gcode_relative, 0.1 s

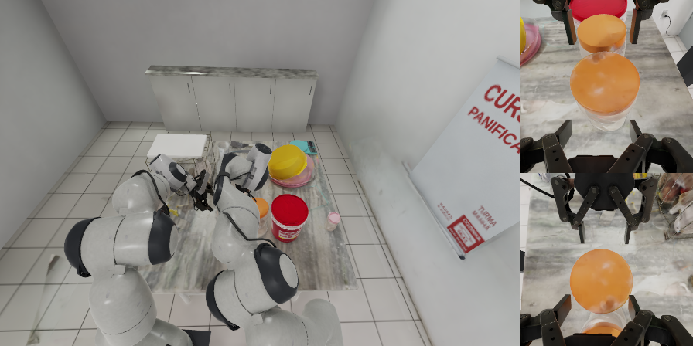R 562 72 284, 2 36 -93, 100 0 2, 80. L 567 180 233, -1 -59 -81, -100 2 0, 81. Camera -71 -50 1129, 70 1 -72, 5 -100 3

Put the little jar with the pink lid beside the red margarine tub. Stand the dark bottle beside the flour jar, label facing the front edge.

T1 G91 G1 X-3.1 Y-12.5 Z2.6 A-0.9 B0.1 C-3.1 S80.1
T2 G91 G1 X0.5 Y6.4 Z10.2 A0.8 B0.0 C2.6 S81.5
